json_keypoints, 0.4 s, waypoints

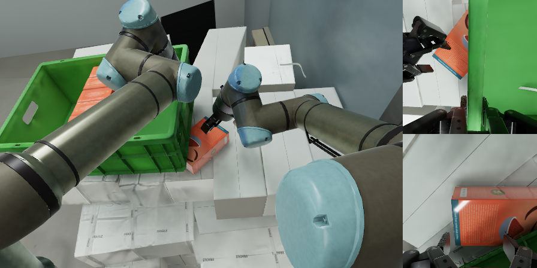R 601 68 127, 28 32 -91, -76 65 0, 74. L 631 169 266, 25 -12 -96, 0 99 -12, 20. Camera 5 -5 874, 59 12 -80, 8 -99 -10
{"right": {"points": [568.2, 29.1, 235.5, 637.1, 37.2, 126.9, 565.3, 97.9, 126.5]}, "left": {"points": [600.3, 182.7, 380.8, 630.9, 188.3, 263.1, 631.0, 148.7, 268.0]}}

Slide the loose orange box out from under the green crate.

{"right": {"points": [568.2, 29.2, 235.5, 637.0, 37.3, 126.9, 565.3, 97.9, 126.5]}, "left": {"points": [600.9, 235.5, 447.0, 631.2, 216.2, 332.1, 631.3, 196.5, 337.2]}}
